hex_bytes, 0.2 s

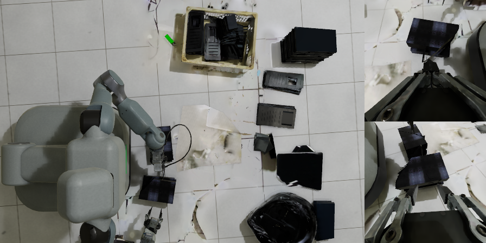R -98 1866 -535, 19 78 60, 96 -2 -27, 52. L -77 1863 -307, 5 78 -63, -100 2 -5, 0. Camera 2021, 3 100 -2, 100 -3 0

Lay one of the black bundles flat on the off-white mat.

7ED7C081F8667CE79180A86883488D7687D7894FFF
